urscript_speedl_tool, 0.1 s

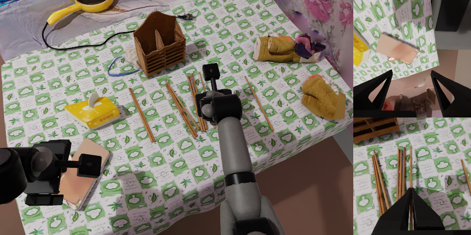R 96 775 475, -10 81 58, 98 0 18, 4. L -263 645 189, -2 100 0, 3 1 -100, 89. Camera 809, 0 88 47, 100 0 0

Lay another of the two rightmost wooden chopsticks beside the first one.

speedl(in_tool([-0.049, 0.174, -0.024, 0.15, -0.06, -0.17]), a=5) # right
rq_move(255) # right
speedl(in_tool([0.000, 0.000, 0.000, 0.00, 0.00, 0.00]), a=5) # left
rq_move(3) # left
